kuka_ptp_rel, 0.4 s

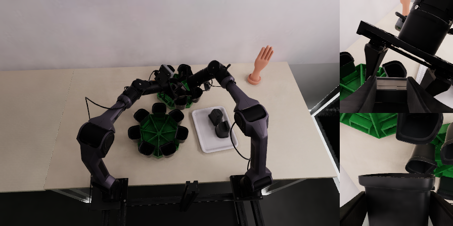R joints 20 126 -108 44 64 79, 432 -10 203, 10 69 -72, -95 -15 -27, 69. L joints -27 102 -79 -65 31 84, 420 7 259, 49 -74 -47, -85 -52 -7, 37. Camera -178 41 1010, 50 0 -86, -1 -100 -1

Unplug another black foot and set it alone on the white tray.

R: PTP_REL {A1 0.01, A2 -0.10, A3 -0.06, A4 0.06, A5 0.19, A6 0.13}
R: GRIP(99.8)
L: PTP_REL {A1 -0.14, A2 0.01, A3 0.04, A4 -0.02, A5 -0.19, A6 -0.06}
L: GRIP(27.2)
